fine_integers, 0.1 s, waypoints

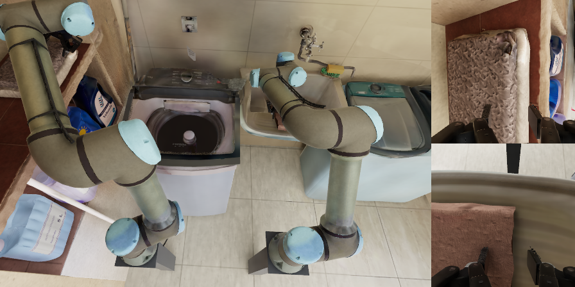R 644 -315 91, -35 -9 -93, -2 100 -8, 50. L 545 576 526, 2 56 -83, -3 -83 -56, 50. Camera -138 5 1059, 53 0 -85, 4 -100 2
64429,-31503,9086,129,-27840,1226,5043,54522,57570,52625,-25508,404,-91,4961

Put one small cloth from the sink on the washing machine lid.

64488,-31735,7697,58,-27943,1231,4570,54519,57591,52624,-25559,409,-59,4954
